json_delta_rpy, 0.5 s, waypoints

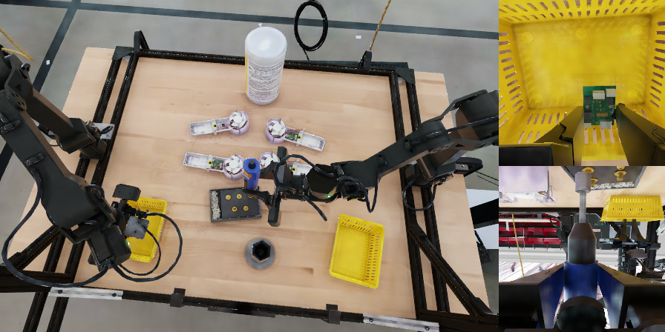R -99 9 130, 8 97 -25, -100 8 -1, 33. L -222 296 61, 1 0 -100, -99 11 -1, 22. Camera -317 -8 790, 37 2 -93, 9 -100 1

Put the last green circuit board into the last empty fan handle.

{"right": {"grip": 0.00}, "left": {"position": {"x": 111.7, "y": -53.8, "z": 30.5}, "rotation": {"roll": -0.1, "pitch": 0.1, "yaw": 7.3}, "grip": 0.14}}
